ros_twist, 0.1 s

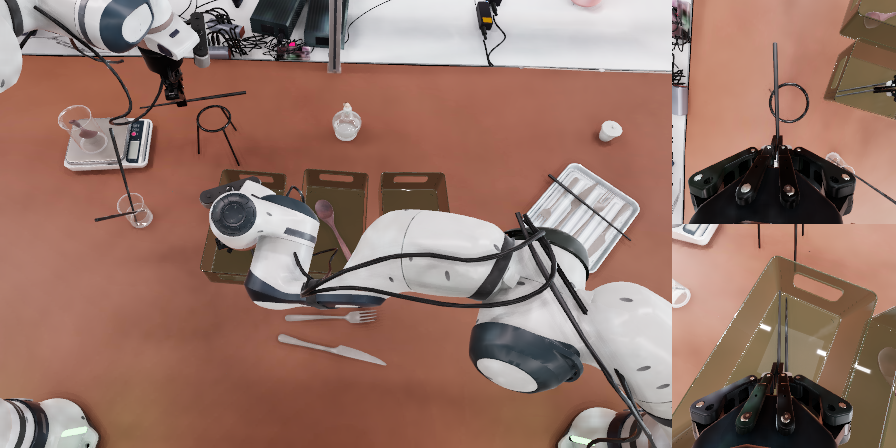R 420 194 24, 32 12 -94, 37 -93 1, 6. L 692 350 174, 0 0 -100, -98 -22 0, 5. Camera -5 5 961, 45 -1 -89, 1 -100 2

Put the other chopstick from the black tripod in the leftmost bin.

right_twist: {linear: {x: 0.000, y: 0.000, z: 0.000}, angular: {x: 0.00, y: 0.00, z: 0.00}}
right_gripper: {position: 0.000}
left_twist: {linear: {x: 0.000, y: 0.000, z: 0.000}, angular: {x: 0.00, y: 0.00, z: 0.00}}
left_gripper: {position: 0.000}
